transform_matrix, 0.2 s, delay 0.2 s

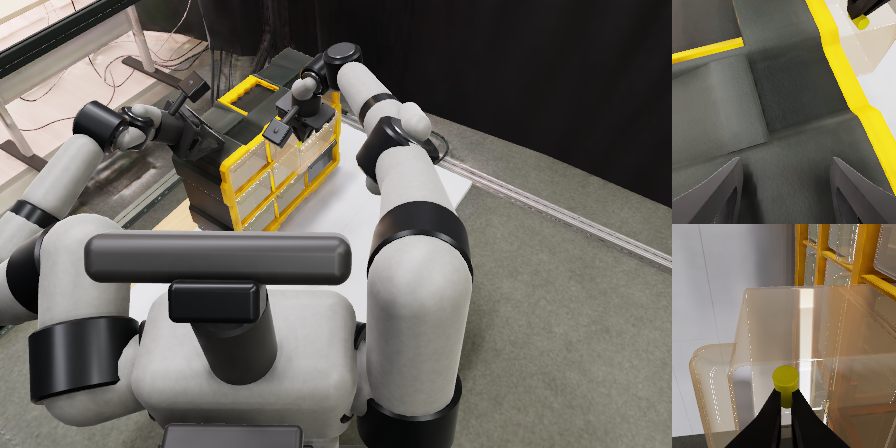R 598 -7 278, 10 8 -99, 55 83 13, 5. L 545 166 326, 50 -58 -65, -77 -64 -2, 46. Camera -200 -82 1004, 62 1 -78, 2 -100 0
right matrix: -0.832 0.545 0.100 0.598 0.553 0.829 0.084 -0.007 -0.037 0.125 -0.991 0.278; gripper: 0.005
left matrix: 0.403 -0.769 0.496 0.545 -0.507 -0.638 -0.579 0.166 0.762 -0.018 -0.647 0.326; gripper: 0.046

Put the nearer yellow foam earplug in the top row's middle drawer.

right matrix: -0.825 0.550 0.125 0.599 0.562 0.822 0.093 -0.013 -0.052 0.147 -0.988 0.259; gripper: 0.006
left matrix: 0.430 -0.768 0.474 0.541 -0.512 -0.640 -0.573 0.170 0.744 0.003 -0.669 0.310
